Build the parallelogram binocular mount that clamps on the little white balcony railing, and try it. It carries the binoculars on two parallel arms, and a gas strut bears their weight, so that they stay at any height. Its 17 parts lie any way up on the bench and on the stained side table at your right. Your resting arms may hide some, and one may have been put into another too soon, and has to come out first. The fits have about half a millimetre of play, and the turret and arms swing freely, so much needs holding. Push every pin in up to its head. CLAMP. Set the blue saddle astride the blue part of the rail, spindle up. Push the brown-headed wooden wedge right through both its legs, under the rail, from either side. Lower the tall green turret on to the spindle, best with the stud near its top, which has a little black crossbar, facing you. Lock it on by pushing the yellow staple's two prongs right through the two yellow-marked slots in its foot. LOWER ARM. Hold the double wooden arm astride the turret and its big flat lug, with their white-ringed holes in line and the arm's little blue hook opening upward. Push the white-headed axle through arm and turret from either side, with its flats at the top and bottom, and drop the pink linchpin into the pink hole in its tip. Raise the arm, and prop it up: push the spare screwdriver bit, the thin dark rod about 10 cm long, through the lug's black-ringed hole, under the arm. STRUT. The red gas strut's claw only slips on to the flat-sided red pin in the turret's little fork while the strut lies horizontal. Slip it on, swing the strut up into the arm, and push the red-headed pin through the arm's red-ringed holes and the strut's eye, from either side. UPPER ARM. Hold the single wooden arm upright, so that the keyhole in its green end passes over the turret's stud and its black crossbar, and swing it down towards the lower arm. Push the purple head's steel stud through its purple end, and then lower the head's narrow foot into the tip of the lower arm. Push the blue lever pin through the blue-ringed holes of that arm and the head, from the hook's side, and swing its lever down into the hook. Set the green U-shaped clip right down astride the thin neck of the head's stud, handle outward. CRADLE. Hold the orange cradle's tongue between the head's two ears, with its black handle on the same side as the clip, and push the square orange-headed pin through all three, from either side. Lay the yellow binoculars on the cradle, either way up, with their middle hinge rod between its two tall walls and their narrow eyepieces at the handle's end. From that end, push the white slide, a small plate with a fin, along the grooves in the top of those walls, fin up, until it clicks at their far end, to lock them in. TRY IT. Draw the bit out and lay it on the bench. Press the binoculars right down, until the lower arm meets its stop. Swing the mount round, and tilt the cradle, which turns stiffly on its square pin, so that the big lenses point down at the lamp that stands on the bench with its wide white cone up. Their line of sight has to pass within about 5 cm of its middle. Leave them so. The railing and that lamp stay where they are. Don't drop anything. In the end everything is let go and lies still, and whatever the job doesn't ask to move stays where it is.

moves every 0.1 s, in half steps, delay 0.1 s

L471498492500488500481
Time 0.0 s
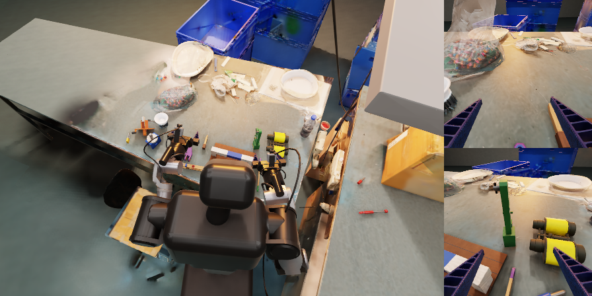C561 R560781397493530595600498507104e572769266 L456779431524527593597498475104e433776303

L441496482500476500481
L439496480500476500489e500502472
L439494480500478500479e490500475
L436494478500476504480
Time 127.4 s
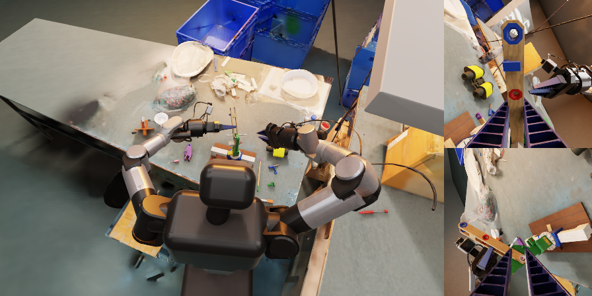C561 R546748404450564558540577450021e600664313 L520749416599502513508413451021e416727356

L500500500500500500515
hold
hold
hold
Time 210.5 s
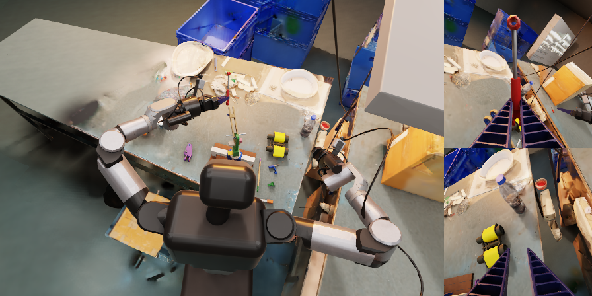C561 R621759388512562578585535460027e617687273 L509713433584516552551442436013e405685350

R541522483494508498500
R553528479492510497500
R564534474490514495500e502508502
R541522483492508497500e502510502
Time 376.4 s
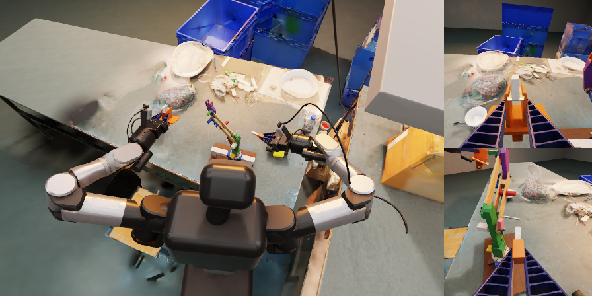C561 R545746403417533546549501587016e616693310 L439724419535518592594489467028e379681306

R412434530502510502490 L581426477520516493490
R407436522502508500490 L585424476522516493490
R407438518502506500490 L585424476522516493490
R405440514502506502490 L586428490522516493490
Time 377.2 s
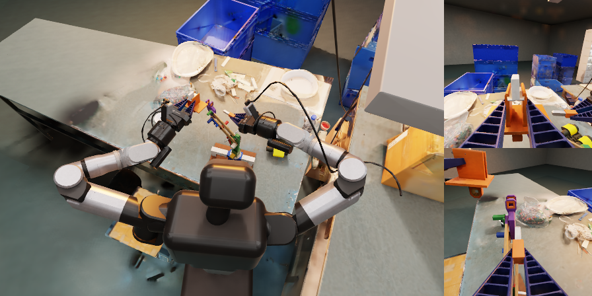C561 R510721413425530558561501579016e604678322 L472696417555487583583493444028e380688320

R462478504 L532480522508506497490e509538540
R488498499 L527486520508504497490e508538534
R502504502 L532488526508506495490
L532488526506506496490
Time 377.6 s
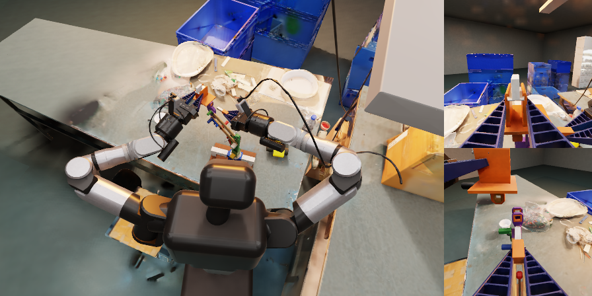C561 R504717413426530560563500578016e599672324 L480692422558480579580495440028e383695330

L525488520506504498490
L523490515506504500490
L515494509
L506504504
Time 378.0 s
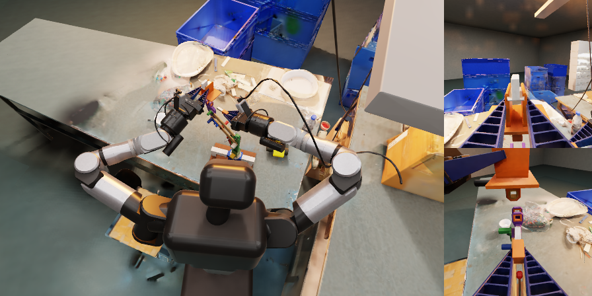C561 R504718413426530560563501578016e599672324 L485690426560476576578496438028e386699336

L504512502502500498490
L502520502
L500520502
L500516502
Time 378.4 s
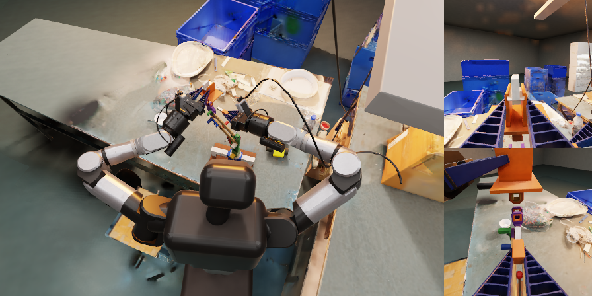C561 R504718414426530560563501578016e599672324 L486692426560475576578497437028e387702337

L500514502
L500510500
L498506500
hold
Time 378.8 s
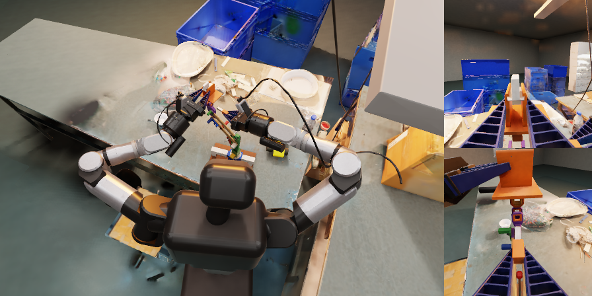C561 R504718414426530560563501578016e599672324 L486694427560475576578496437028e387703337

hold
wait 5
L500504500
L498508500500500502490
L498506500
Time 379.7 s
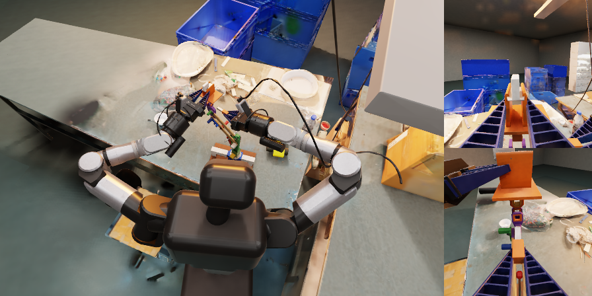C561 R504718414426530560563501578016e599672324 L486694427560475576578496438028e387703337

hold
L500508500
L502514500
L502516500
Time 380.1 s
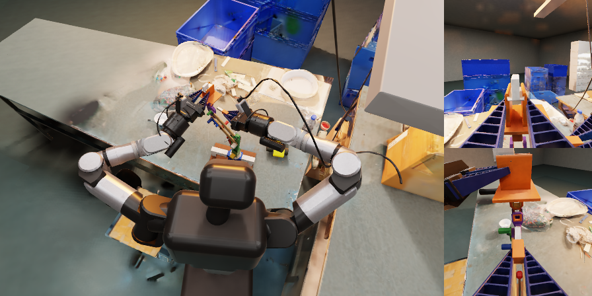C561 R504718414426530560563501578016e599672324 L485695427560475576578497437028e387704337

L500516502
L500510502
L498506502
hold
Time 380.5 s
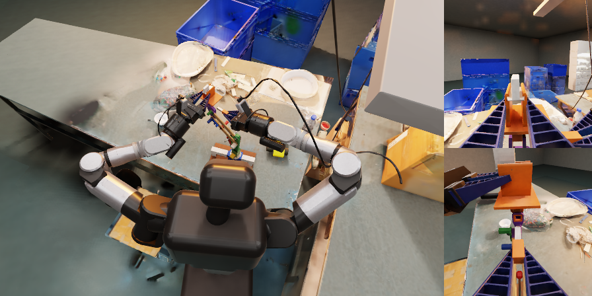C561 R504718414426530560563501578016e599672324 L486697426560475576578497437028e387705337

hold
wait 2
L500508502
L502514502
L502518502
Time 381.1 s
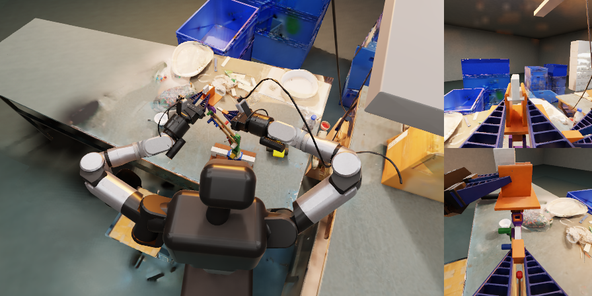C561 R504718414426530560563501578016e599672324 L486698427560475576578497437028e387706337

L500514502498502502490
L500514500
L500514500
L500510500
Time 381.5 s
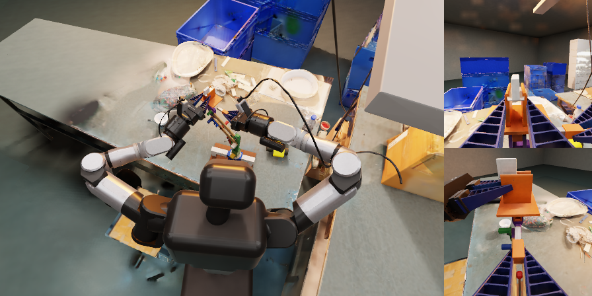C561 R504718414426530560563501578016e599672324 L486701427561476576577497437028e387707337

L500504500
hold
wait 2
L498502498
L496502498502500496490
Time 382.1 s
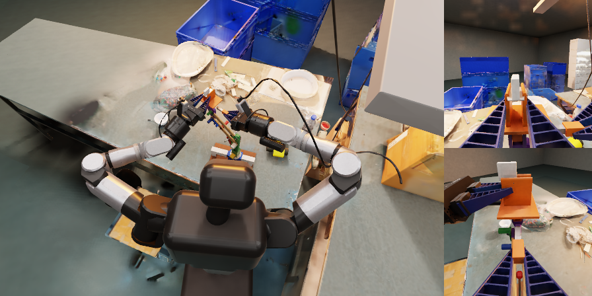C561 R504718414426530560563501578016e599672324 L486702427561476576577497437028e387708337

hold
hold
hold
hold
